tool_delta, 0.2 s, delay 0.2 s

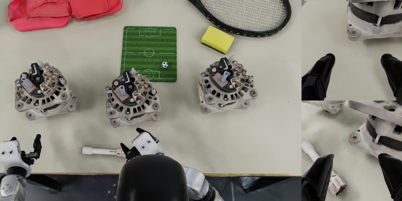R -61 829 232, -64 38 67, 72 -1 69, 57. L -367 834 232, -11 40 91, 99 0 11, 57. Camera 921, -1 92 39, 100 1 0

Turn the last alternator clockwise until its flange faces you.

R500501499500500500501 L506496498502501499501
